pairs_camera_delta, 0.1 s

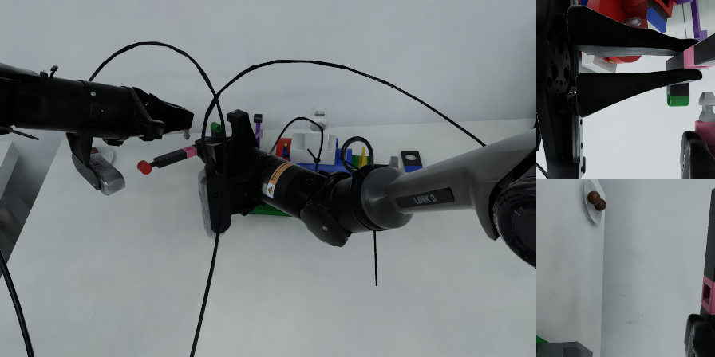R -86 -41 619, -73 -34 60, -2 -86 -51, 10. L -116 -79 584, 72 2 69, -63 -39 67, 11. Camera 547, -5 -69 -72

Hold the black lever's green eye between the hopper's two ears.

R: rotation rx=-0.1 ry=+0.0 rz=+0.1 grip=-10 | L: position x=+1 y=+9 z=+4 rotation rx=-0.8 ry=-0.2 rz=-0.3 grip=-11
